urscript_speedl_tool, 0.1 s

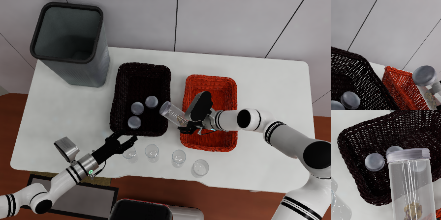R 72 959 291, -47 85 24, 49 3 87, 52. L -127 927 233, 72 24 65, 64 -57 -51, 60. Camera 1110, 0 94 33, 100 0 0

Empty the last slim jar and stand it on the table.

speedl(in_tool([0.108, -0.040, 0.040, -0.12, 0.25, 0.21]), a=5) # right
rq_move(116) # right
speedl(in_tool([0.045, 0.022, 0.102, 0.01, 0.01, -0.41]), a=5) # left
rq_move(0) # left
